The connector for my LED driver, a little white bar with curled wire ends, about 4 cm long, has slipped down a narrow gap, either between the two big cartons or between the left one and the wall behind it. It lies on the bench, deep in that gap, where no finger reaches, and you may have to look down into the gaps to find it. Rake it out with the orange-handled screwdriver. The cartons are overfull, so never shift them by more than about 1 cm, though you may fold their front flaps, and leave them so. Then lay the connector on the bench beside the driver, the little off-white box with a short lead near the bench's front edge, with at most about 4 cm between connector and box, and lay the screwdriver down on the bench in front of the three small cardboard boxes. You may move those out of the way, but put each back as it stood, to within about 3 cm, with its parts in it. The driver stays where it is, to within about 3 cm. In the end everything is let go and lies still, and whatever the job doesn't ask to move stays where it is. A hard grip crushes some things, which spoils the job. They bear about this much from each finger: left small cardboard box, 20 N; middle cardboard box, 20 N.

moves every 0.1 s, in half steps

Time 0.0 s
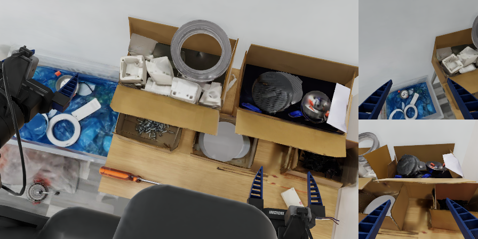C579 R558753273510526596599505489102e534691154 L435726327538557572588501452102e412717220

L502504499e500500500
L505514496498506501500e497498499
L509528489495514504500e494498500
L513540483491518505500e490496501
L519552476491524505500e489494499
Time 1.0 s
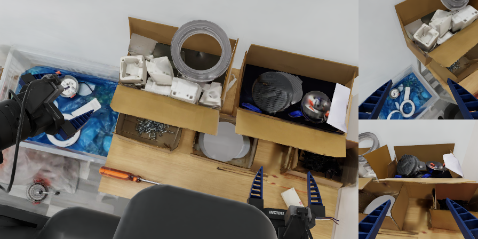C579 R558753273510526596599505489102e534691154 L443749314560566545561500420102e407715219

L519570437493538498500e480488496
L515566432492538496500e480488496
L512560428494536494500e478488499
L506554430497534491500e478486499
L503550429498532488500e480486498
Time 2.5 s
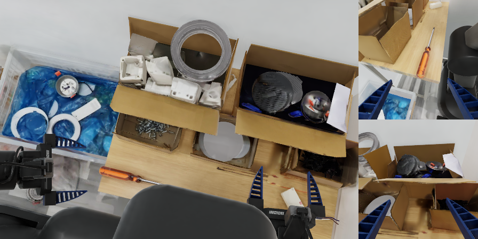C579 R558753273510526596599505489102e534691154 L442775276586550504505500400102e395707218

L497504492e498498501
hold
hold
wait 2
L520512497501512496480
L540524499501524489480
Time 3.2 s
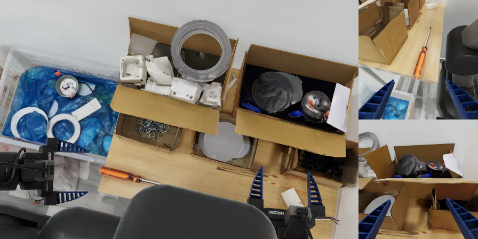C579 R558753273510526596599505489102e534691154 L444777274588548499499500400089e395708221

L546526503498524488469
L537522504499520490478e495506567
L530518500499518492488e491498560
L515512499499510498500
L515508501499508498480
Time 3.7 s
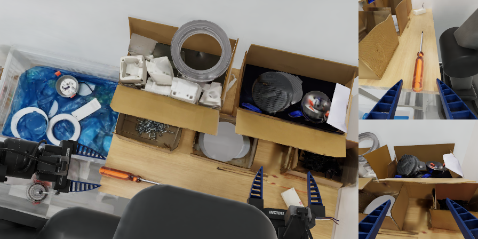C579 R558753273510526596599505489102e534691154 L452781274590542486485500401058e396710235

L515508499499508496480
L517508501501508496489e496496537
L515508499501506496500e491492535
L508510497497508499500
L510508499497506499500
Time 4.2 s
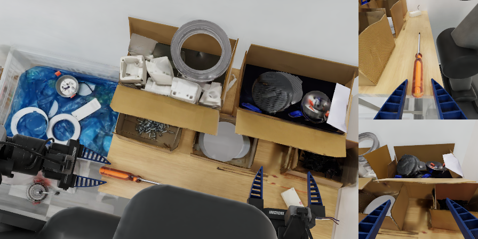C579 R558753273510526596599505489102e534691154 L455783274590539480479500402043e396710242

L511504502501506497500
L512506498501506497500e499496528
L509504501e494492525
L499504498
hold
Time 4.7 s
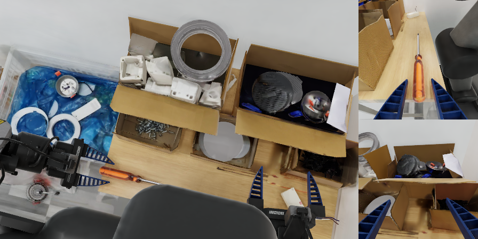C579 R558753273510526596599505489102e534691154 L457784274590538478476500403043e396710246

hold
hold
L503504501
L504506501
L506508500
L508508499e502498518
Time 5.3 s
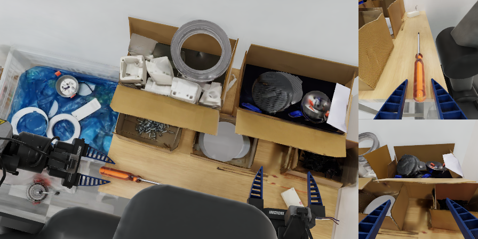C579 R558753273510526596599505489102e534691154 L457785274590537478476501403043e397710247

L506510500e500496519
L501510497
L504508499
L506508500
L506504500497500499460
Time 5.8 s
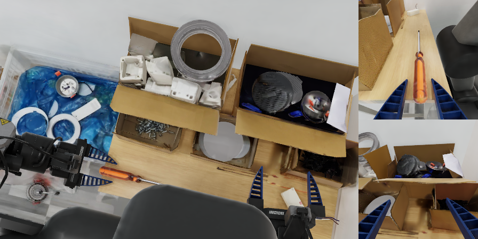C579 R558753273510526596599505489102e534691154 L458787274590538478476500403035e397710249

L504502499497502499460
L504500499500502500472
L504500499500500500478
L501500497500500500478
L499500498500500500478
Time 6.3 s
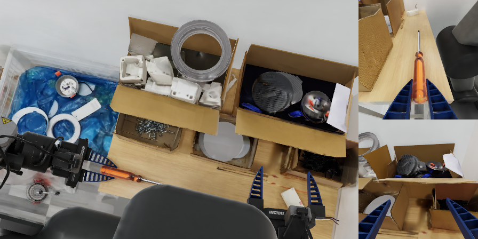C579 R558753273510526596599505489102e534691154 L458787275590537477475500403023e398710250

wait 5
L503482501
L503464501
L506428506501498502490
L513402513502494506490
L520390516506490511490
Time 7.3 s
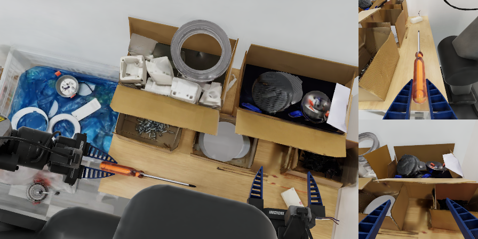C579 R558753273510526596599505489102e534691154 L461772277589541481479499402023e386700243

L525392517506488517490e425406477
L534398518505486520490e437402496
L540404518503486522490
L556420517504482524490
L569434517505480526490
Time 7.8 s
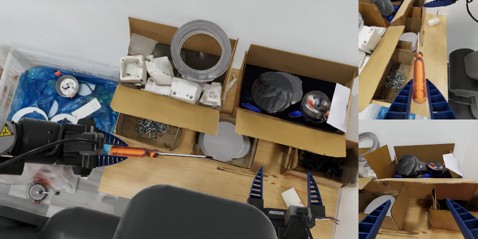C579 R558753273510526596599505489102e534691154 L470751283581558496496498400023e373678244

L559452505504488518490
L547462507505492513490
L528476503504498505490
L510490499
hold
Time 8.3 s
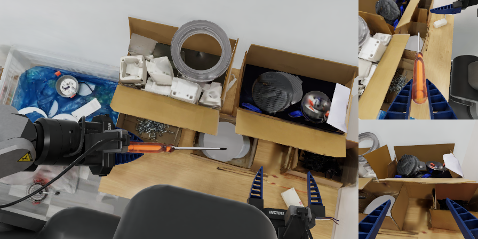C579 R558753273510526596599505489102e534691154 L479743284576565502503500400023e373672254

hold
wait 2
L527514499499496504490
L554526498499492511490
L566522496501494508490
L567520498501494508490
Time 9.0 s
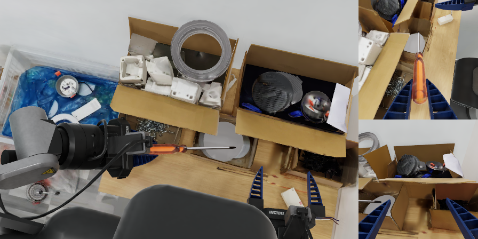C579 R558753273510526596599505489102e534691154 L487749284570571506508500400023e379686255

L568526500499494511490
L567520498501494508490
L569510491
L572502482
L569498481
